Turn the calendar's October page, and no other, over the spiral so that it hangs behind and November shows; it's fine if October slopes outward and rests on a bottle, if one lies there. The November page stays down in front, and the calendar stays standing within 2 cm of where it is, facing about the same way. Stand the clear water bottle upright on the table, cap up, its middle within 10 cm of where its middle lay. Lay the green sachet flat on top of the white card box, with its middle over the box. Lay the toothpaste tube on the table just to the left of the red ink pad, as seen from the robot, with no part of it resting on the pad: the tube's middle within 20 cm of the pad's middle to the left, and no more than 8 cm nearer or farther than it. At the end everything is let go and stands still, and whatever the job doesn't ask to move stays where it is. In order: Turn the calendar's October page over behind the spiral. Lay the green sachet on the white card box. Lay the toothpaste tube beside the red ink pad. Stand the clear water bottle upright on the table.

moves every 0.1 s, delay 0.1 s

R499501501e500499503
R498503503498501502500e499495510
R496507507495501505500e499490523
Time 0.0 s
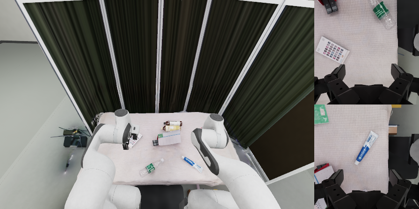C546 R578716359499600496494496400085e571627246 L452714367498600499492499400085e446629249

R493513513492502509500e499484539
R491520519488503513500e499479559
R490526526485504517500e500476577
R490533531483504520500e503477593
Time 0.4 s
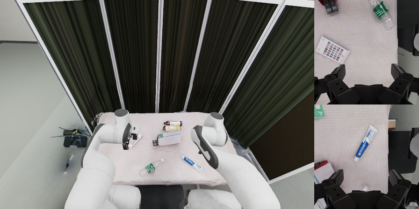C546 R575719363489599490492489401085e571624255 L452714367498600499492499400085e446629249

R489539536481505523500e507482605
R488545540481506525500e513490614
R488550544481507527500e518500620
R489556547482508528500e524512622
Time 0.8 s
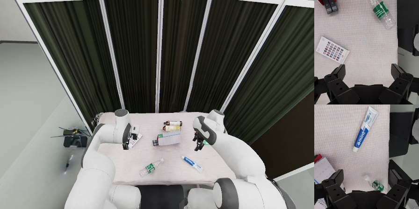C546 R571730372466592478489473404085e574621279 L452714367498600499492499400085e446629249

R491561548484509529500e529524621
R493565547486510530500e533535616
R495567545488511529500e537545608
R496568542490512528500e538553598
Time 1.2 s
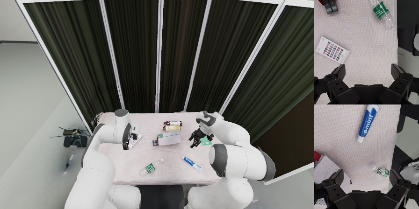C546 R569748384441576473487458410085e581627309 L452714367498600499492499400085e446629249

R496566539492512527500e538558586
R496562535493512525500e537560574
R497557531495511522500e534559561
R498548526496510519500e529553548
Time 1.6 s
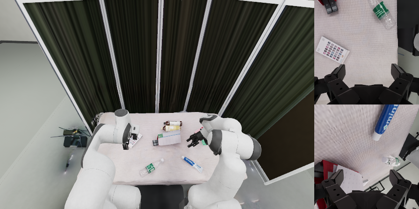C546 R569767393422559478485448416085e590640330 L452714367498600499492499400085e446629249

R498537521498508515500e524545536
R498524516499505512500e517533524
R497512511500502508500e511521514
R497503508500501506500
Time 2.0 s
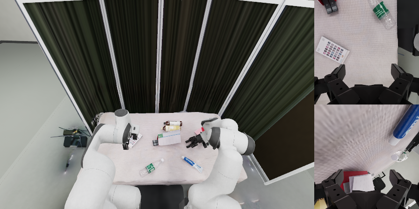C546 R569778397415550483484445418085e595650339 L452714367498600499492499400085e446629249

R497498506501500505500
R497497504501500504500
R497498503500501504500
R497499502500501504500
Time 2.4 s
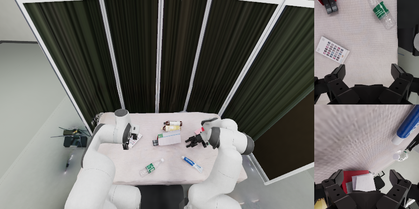C546 R569777398415549483485445418085e596651340 L452714367498600499492499400085e446629249

R498500501500500504500
hold
R500502501
hold
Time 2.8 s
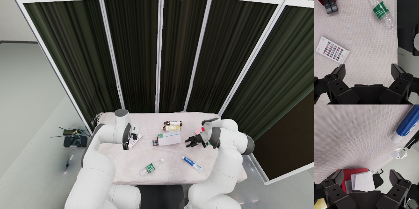C546 R568777398413547483487445418085e597652340 L452714367498600499492499400085e446629249

hold
hold
hold
hold
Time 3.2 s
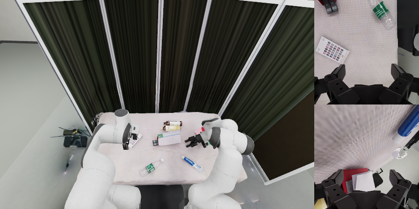C546 R568777398413546483487445418085e597653341 L452714367498600499492499400085e446629249

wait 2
R496499495500497499500
R493499492500494499500
R491500489500492499500
R493501488500491498500
R493502489500493498500
R493502490499494498500
